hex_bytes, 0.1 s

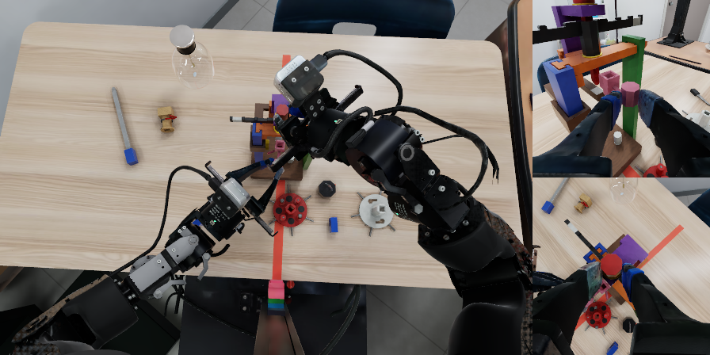R 28 484 205, -49 71 51, 73 1 68, 18. L 17 566 145, 72 -1 69, 69 3 -72, 16. Camera 762, 0 98 22, 100 0 0

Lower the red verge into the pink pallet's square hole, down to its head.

81D8007D97F47FC802FFF800800800800800800FFF
